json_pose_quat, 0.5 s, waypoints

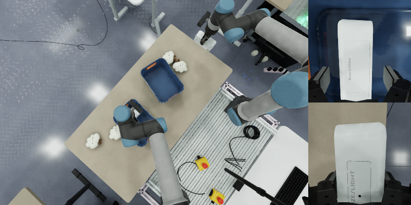R 527 -535 165, 0 0 -100, 1 -100 0, 43. L 586 150 105, 0 -1 -100, -100 9 -1, 66. Camera 439 98 1071, 9 -11 -99, -77 -63 0
{"right": {"position": [0.527, -0.535, 0.165], "rotation": [0.002, -1.000, -0.004, 0.001], "gripper": 0.043}, "left": {"position": [0.586, 0.150, 0.105], "rotation": [0.000, 0.674, -0.739, 0.004], "gripper": 0.066}}

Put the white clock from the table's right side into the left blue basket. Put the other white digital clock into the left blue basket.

{"right": {"gripper": 0.003}, "left": {"position": [0.492, 0.273, 0.233], "rotation": [-0.001, 0.815, -0.580, -0.002], "gripper": 0.065}}
